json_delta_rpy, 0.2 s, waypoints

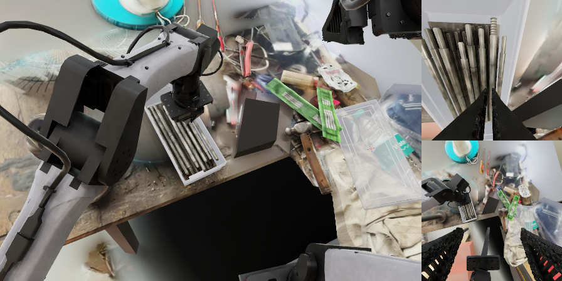R 276 -284 425, 48 -2 -88, -3 -100 1, 94. L 408 -104 43, 0 -8 -100, 29 -95 8, 10. Camera 27 -1 663, 44 -21 -87, -21 -97 13

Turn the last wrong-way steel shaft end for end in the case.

{"right": {"position": {"x": -0.1, "y": 0.0, "z": 0.0}}, "left": {"position": {"x": 6.7, "y": -4.7, "z": 12.8}, "rotation": {"roll": -1.4, "pitch": -1.8, "yaw": 0.0}, "grip": 0.10}}
